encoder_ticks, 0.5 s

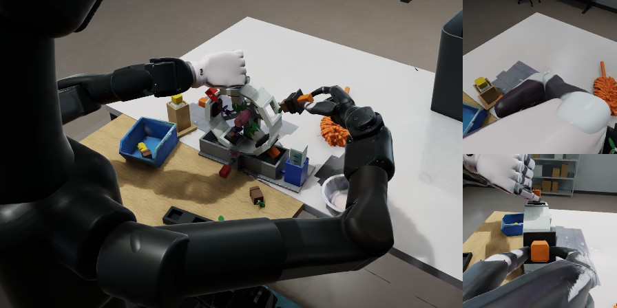R joints -65 -39 43 29 36 12 24, 584 -128 245, -3 98 -22, 100 4 3, 19, tips -14 92 166, -12 129 173, -20 99 121, -39 101 117, -57 106 111. L joints -69 27 -48 -8 83 -9 -55, 566 57 247, 71 36 -60, 50 -86 8, 24, tips 8 101 163, 7 147 175, 24 114 117, 31 107 108, 55 106 110. Camera -214 -485 834, 62 44 -65, 57 -82 -2
1307,1608,2533,2374,2456,2180,2320,19,-14,92,166,-12,129,173,-20,99,121,-39,101,117,-57,106,111,1266,2357,1500,1955,2988,1945,1427,24,8,101,163,7,147,175,24,114,117,31,107,108,55,106,110

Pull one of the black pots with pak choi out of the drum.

1323,1645,2543,2354,2443,2190,2280,0,-14,91,166,-12,129,173,-20,99,121,-39,101,117,-57,106,111,1265,2357,1500,1955,2988,1945,1427,0,8,101,163,7,147,175,24,114,117,31,107,108,55,106,110
